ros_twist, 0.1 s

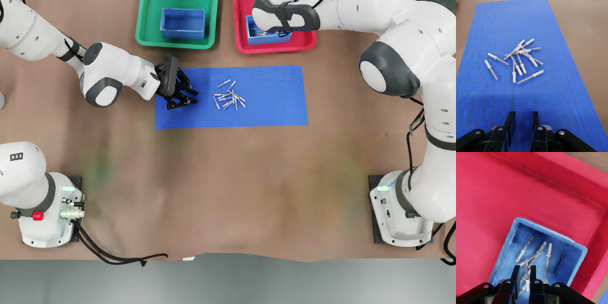R 550 -146 38, 0 0 -100, -86 -50 0, 16. L 313 104 17, -7 -69 -72, -99 11 0, 24. Camera -158 -23 1257, 23 1 -97, 0 -100 -1

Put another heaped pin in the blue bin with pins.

right_twist: {linear: {x: -0.003, y: -0.008, z: 0.057}, angular: {x: 0.00, y: 0.00, z: 0.00}}
right_gripper: {position: 0.016}
left_twist: {linear: {x: 0.000, y: 0.000, z: 0.000}, angular: {x: 0.00, y: 0.00, z: 0.00}}
left_gripper: {position: 0.024}
